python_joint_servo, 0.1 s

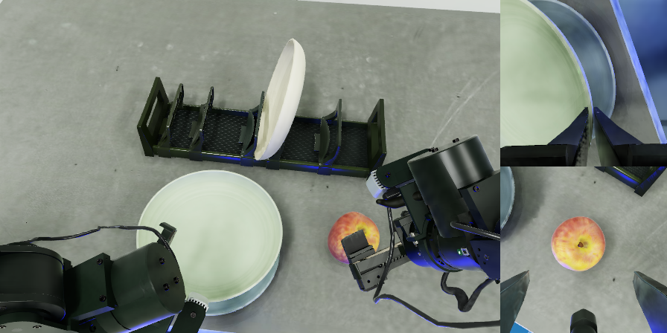R joints 35 65 46 -41 3 2, 236 -152 119, 41 24 -88, 53 -85 2, 88. L joints -69 64 36 -40 -21 47, 146 111 80, 45 -20 -87, -81 32 -49, 4. Camera -36 -19 623, 58 8 -81, 14 -99 0
right.servo_j([0.609, 1.132, 0.804, -0.719, 0.047, 0.027])
right.gripper.move(0.088)
left.servo_j([-1.198, 1.123, 0.624, -0.693, -0.364, 0.828])
left.gripper.move(0.004)

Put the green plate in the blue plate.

right.servo_j([0.605, 1.122, 0.811, -0.718, 0.028, 0.021])
left.servo_j([-1.210, 1.123, 0.612, -0.693, -0.375, 0.840])
left.gripper.move(0.000)
